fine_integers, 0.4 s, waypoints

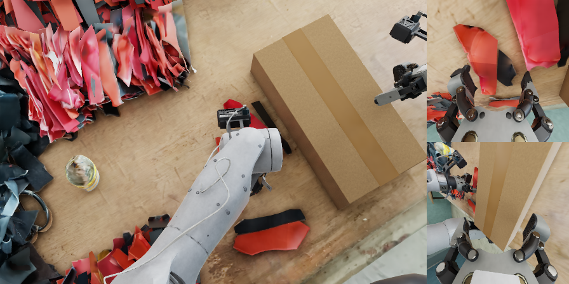R 455 -380 160, 18 68 -71, 37 -71 -60, 119. L 426 -75 16, 7 -2 -100, -25 -97 0, 98. Camera 233 65 1119, 24 -9 -97, -34 -94 0
45485,-38009,16010,-23663,-3682,-3921,11936,42558,-7462,1595,31043,-3965,1203,9849

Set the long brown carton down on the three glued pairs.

45483,-38014,16004,-23667,-3689,-3922,12060,42687,-9333,9160,29781,-4067,3287,10396
